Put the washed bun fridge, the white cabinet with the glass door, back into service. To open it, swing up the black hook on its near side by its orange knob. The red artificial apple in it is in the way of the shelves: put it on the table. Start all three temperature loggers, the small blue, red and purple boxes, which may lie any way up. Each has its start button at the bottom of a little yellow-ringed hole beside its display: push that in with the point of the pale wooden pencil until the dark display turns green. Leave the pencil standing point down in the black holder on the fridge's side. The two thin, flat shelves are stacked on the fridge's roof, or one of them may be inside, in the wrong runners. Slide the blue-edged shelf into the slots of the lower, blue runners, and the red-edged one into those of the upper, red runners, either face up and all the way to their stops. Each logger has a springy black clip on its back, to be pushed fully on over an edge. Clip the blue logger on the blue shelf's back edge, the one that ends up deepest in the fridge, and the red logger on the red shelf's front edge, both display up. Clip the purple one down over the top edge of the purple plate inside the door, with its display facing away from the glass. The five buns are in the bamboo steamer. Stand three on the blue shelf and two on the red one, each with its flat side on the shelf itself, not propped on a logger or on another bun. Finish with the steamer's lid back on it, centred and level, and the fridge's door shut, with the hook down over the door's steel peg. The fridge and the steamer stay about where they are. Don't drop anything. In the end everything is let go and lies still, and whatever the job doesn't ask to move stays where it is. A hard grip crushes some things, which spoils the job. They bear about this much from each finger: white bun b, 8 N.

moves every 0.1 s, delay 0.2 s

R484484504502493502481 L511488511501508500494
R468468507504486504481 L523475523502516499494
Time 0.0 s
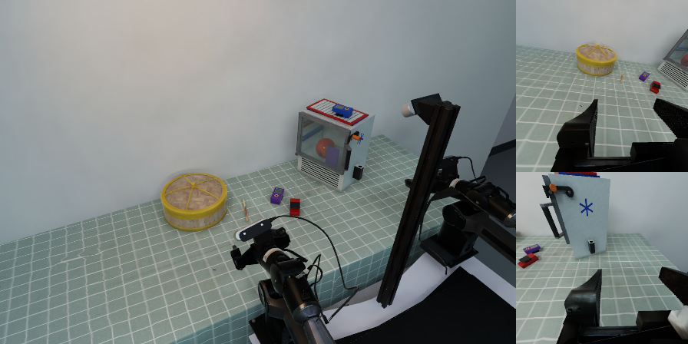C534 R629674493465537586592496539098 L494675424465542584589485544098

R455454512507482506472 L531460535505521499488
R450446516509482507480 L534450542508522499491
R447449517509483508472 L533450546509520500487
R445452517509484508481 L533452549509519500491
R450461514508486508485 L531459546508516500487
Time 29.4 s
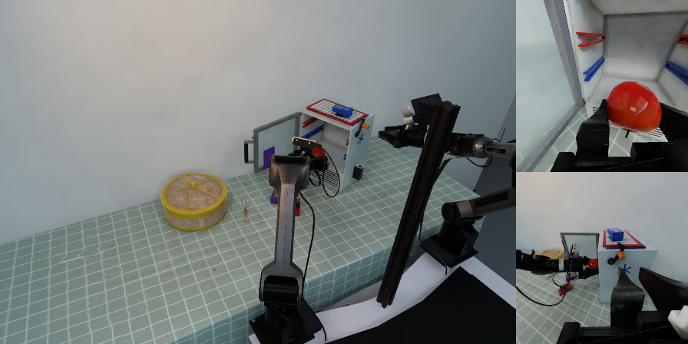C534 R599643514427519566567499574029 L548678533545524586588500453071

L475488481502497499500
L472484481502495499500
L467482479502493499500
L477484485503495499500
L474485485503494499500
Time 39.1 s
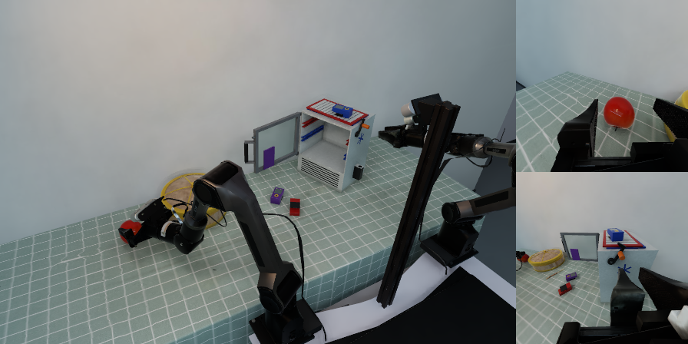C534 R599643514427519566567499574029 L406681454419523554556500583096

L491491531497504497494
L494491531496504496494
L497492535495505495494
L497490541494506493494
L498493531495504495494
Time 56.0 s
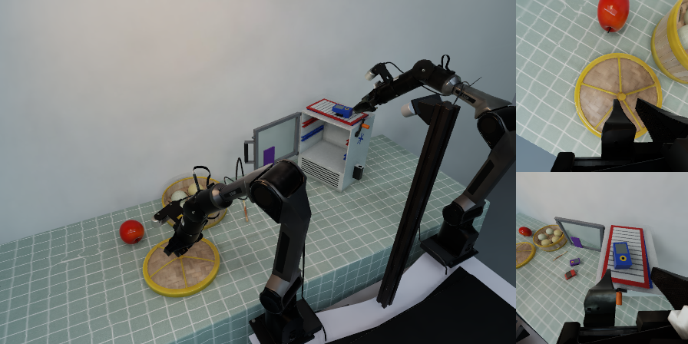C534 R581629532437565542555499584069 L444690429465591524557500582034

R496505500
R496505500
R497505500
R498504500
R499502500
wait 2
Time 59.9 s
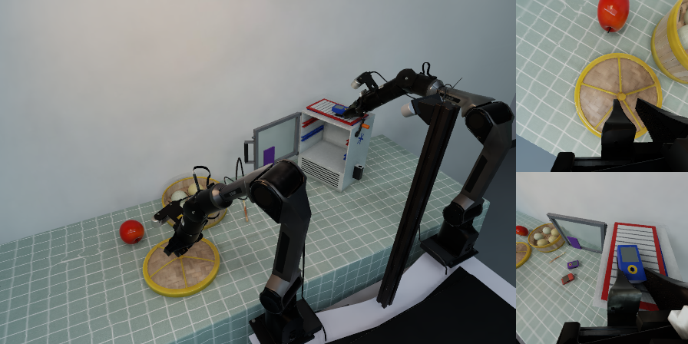C534 R573638536436565540553501585034 L444690430465591525558500582037

R508479498 L517500531499510498500
R508477492505503500490 L519500530499510498506
R508473484509504500490 L522500531499511498506
R508469479512504500490 L525500536499513498500
R505476484510503501490 L519500527499510499500
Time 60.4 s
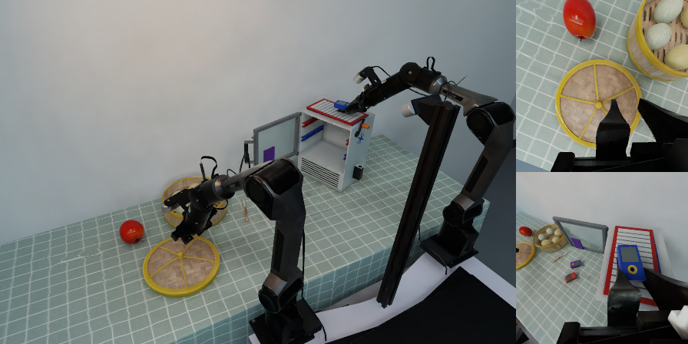C534 R575631533436565541554499584034 L450689444471591529570499571045

R506480485511504501490 L521500526499510499506
R507482484513504502490 L525500527498511499506
R508479481516504503490 L530501531498512499500
R507481488513504503490 L524501523498509499500
R507481489513503503490 L525501522499509499506
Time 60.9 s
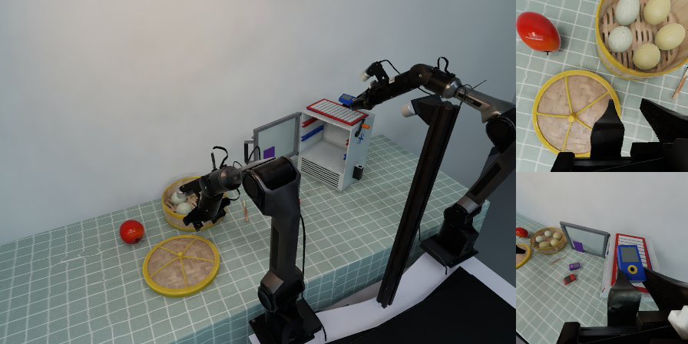C534 R576623525437558552556488582034 L459689457477592533581499558050

R507482489514503504490 L529500524499510499506
R507482486516503505490 L534500528498512499500
R506484490513502504490 L526500521498509499500
R504485491513500505490 L527500518498509499505
R502487489515499505490 L531500519499510499505
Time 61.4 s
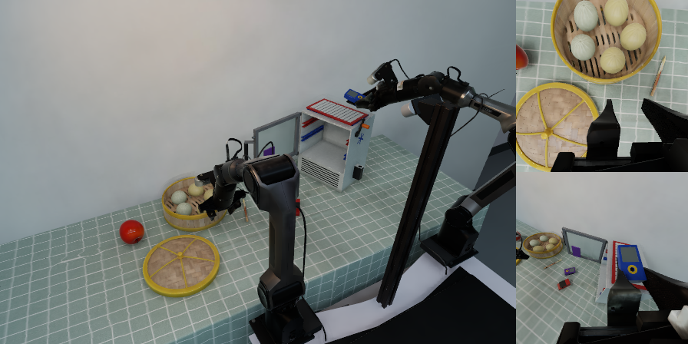C534 R578618519437546562559477577034 L470689467483592535589499546056

R500487486516498506490 L537500523499511499500
R500488490513499505490 L529500517499508499500
R495493488512496505490 L530500515498508499510
R491499485512493504490 L534500515498510500510
R487503481513490504490 L540500518498511500505
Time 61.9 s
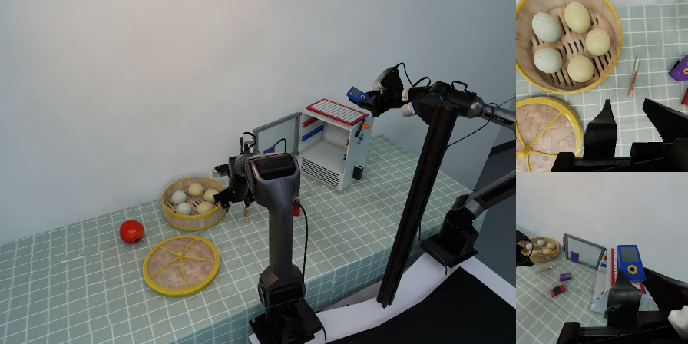C534 R578616515434533567559468574034 L481689475489593536594499534065

R490500485510492503490 L531501513499509500500
R488507485508491502490 L531500511499508500500
R485514484507489501490 L535500511498509500500
R481522481508487500490 L542500513498511500500
R485516485506490500490 L533500509499508500500
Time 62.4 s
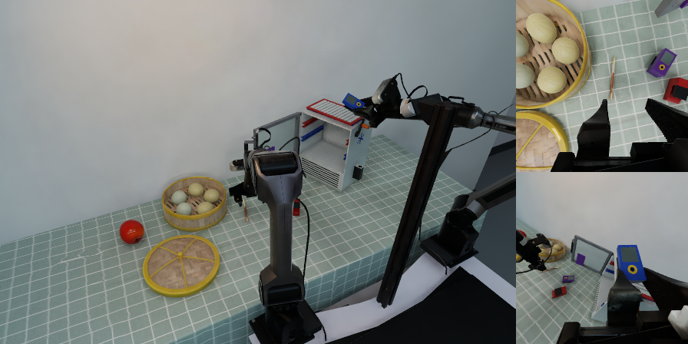C534 R573622509425526561550461577034 L495689482493593536598499520069

R487520490504492500490 L533500507499508500500
R487527494502493499490 L536500507499509500500
R486536494502492498490 L543500508498511500500
R489528496501494498490 L533500505499508500500
R490527496501494498490 L533500503499508500500
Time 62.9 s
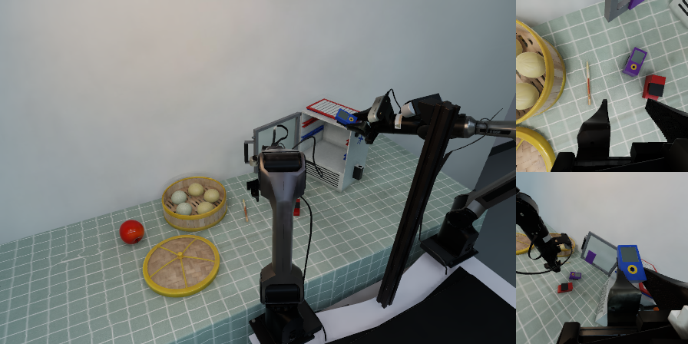C534 R567633504419526553540457581034 L510688487499593536600499506069

R491530496500494497490 L536500503499508500500
R491538496499493496490 L543500503498510500500
R494529498499495497490 L534500502499508500500
R496530497498495497490 L523508503499505501500
R496533495496495496490 L515516505499503501500
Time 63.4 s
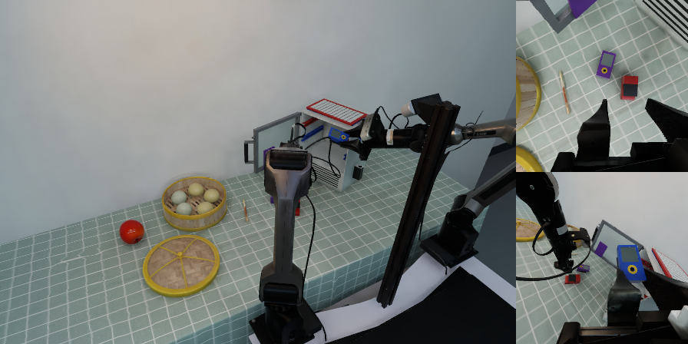C534 R564647502417532546530456585034 L525688489504594535600499493069

R496541493495494495490 L514522508499503501500
R497530494496495497490 L511516508
R499530493495495497490 L508506506
R500532491493494497490 L504499504
R501540489491493495490 L503497503
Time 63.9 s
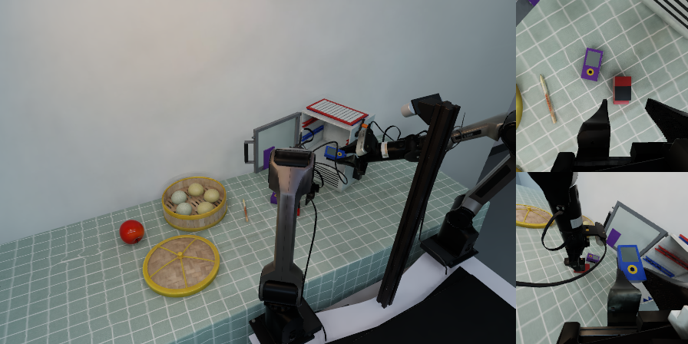C534 R563660500417540539523460589034 L529696490503595532599500490069

R501530491493495496490 L503497503
R503530489492495496490 L503497503
R504533487491495496490 L503498502
R506540485488495495490 L502498501
R505530488491496497490
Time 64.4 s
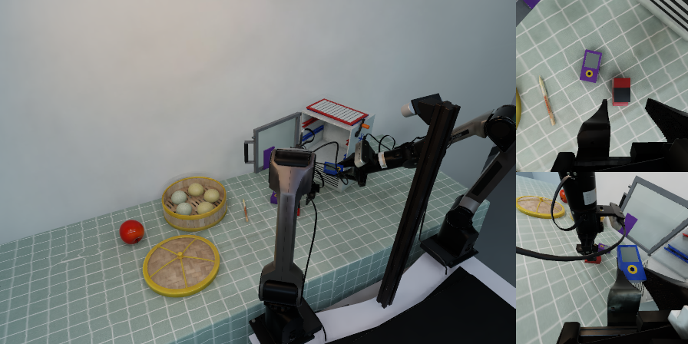C534 R563674497418549529514469594034 L529695491504594533599500489069

R507529487490496497490
R508531484488495496490
R510535482487495495490
R511537479486495495490
R511534480486496496490
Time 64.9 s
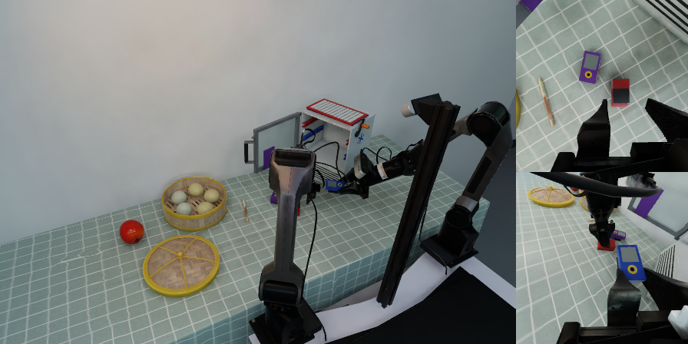C534 R566688492421559516507483598034 L530695491504594533599500489069

R510528482487497497490
R508520485490498498490
R504517488493498499490
R501516491495498499490
R500514493497499500490
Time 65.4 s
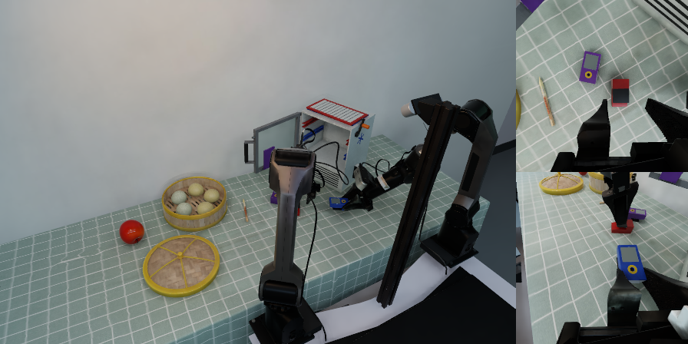C534 R570699486424565504503498600034 L530695491504594533599500489069

R499511495
R498509496
R498508496
R498508496
R499507496
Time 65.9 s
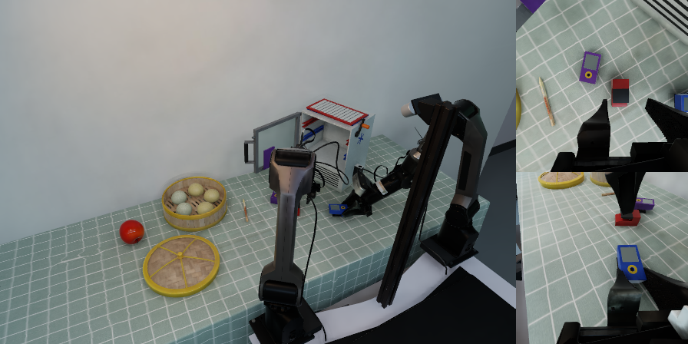C534 R569704485425566503503500600034 L530695491504594533599500489069

R499505496
R499504497
R500502497
R500500497
R500500497
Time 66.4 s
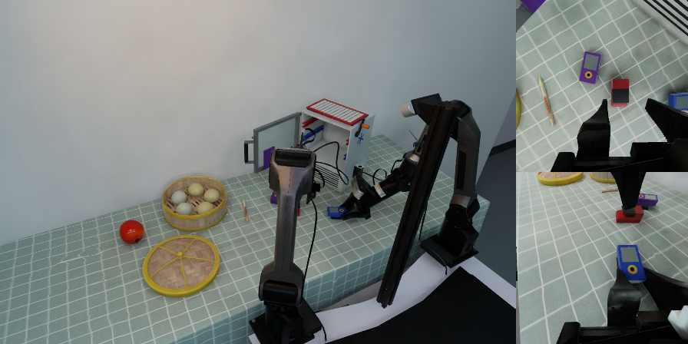C534 R569707485425566503503500600034 L530695491504594533599500489069

R500500497
R500500497499499501519
R501500497499499501519
R501500498499499500515
R502501498
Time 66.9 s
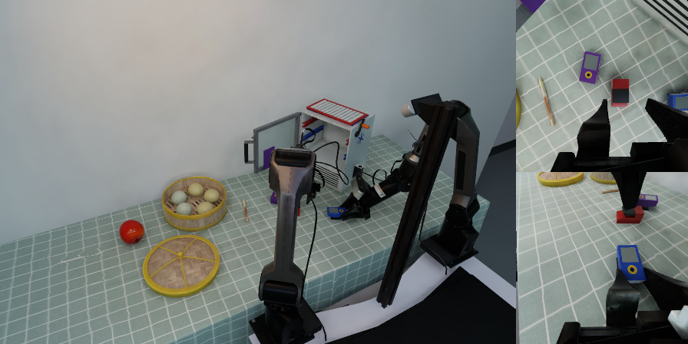C534 R568706485424565502503500600050 L530695491504594533599500489069

R502502498
R502501499
R502501499
hold
hold
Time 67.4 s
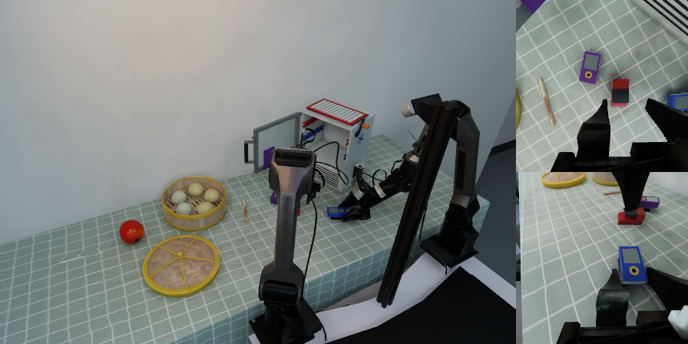C534 R568706484424565501502501600051 L530695491504594533599500489069

hold
hold
hold
hold
R506490502 L499508503500499500500
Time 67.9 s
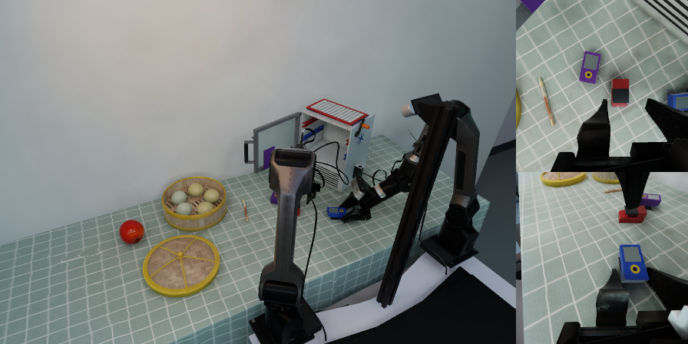C534 R569707484425566501502501600051 L530695491504594533599500489069

R512482502 L498514506
R511484501 L498514506
R510485499 L498517505
R509486499 L497516505500498500500
R509486499 L497516505
R508488499 L497515505
